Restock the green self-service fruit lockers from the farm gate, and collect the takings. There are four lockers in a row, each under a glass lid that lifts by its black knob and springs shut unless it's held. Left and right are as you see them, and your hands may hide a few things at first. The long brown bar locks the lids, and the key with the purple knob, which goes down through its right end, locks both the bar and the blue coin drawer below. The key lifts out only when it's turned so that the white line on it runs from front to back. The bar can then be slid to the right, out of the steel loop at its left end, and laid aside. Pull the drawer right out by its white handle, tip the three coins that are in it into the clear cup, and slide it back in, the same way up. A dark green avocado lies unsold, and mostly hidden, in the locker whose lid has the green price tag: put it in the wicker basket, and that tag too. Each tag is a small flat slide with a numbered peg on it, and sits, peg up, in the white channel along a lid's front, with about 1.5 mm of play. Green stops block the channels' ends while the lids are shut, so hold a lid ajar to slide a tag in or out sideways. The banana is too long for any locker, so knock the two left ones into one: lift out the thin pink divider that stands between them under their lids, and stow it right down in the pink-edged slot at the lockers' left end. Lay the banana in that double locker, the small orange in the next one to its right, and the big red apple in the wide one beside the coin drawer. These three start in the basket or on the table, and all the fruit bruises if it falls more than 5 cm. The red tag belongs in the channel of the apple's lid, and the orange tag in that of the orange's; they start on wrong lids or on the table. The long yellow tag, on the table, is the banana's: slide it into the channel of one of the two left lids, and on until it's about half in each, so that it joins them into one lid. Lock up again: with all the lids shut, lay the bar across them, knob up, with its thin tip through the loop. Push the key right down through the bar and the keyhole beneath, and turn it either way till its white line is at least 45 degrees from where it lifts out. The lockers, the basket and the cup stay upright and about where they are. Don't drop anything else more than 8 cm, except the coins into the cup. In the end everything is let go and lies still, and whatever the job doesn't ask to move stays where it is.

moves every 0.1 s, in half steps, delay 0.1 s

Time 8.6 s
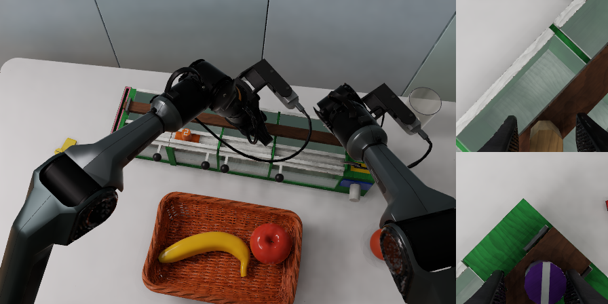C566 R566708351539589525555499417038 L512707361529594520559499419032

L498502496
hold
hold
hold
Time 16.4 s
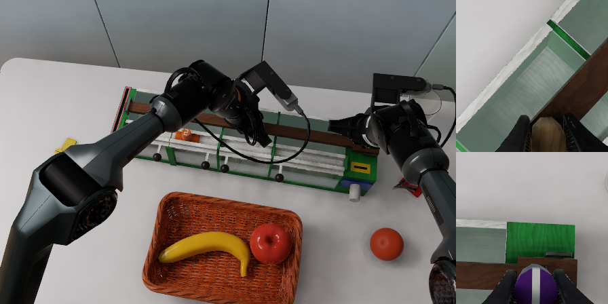C566 R565698352508589545599498487022 L512708360529594520558499418018

R511504495
R511504495
R511504495
R509504495
R507504495
R507504495
R505504495
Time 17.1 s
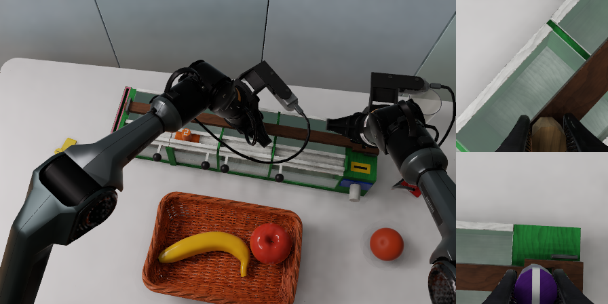C566 R564698353507589545599498488022 L512708360529594520558499418018

R504504496
R502504498
hold
hold
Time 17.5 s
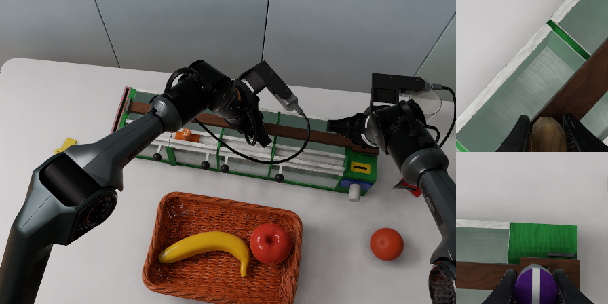C566 R565698352508589544599498487022 L512708360529594520558499418018

hold
R499494494 L504500500
R499486490 L508500499
R494476464 L520498496
R491470445 L532498494
R491476439 L541492491500498500490
R487484445 L541488491
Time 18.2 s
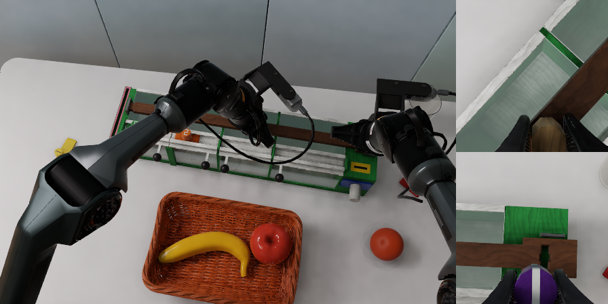C566 R565695346508589544599497487022 L515708360529594519558499418018

R488492467 L529476493
R490496485 L518462496
R492498497 L496448502
R492498501 L481438506
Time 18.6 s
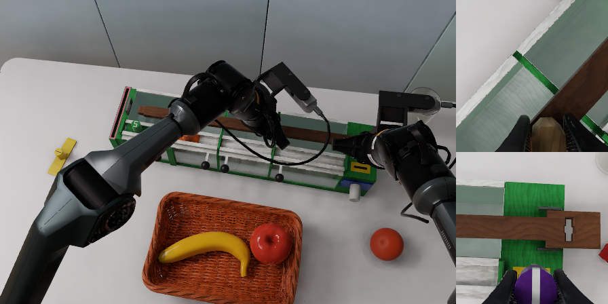C566 R565693341509589544599497487022 L520705358529594518558498419018

R492498501 L449444512502492500490
R496498502 L425446517504488500490
L428458523504488500490
L422472523506482497490
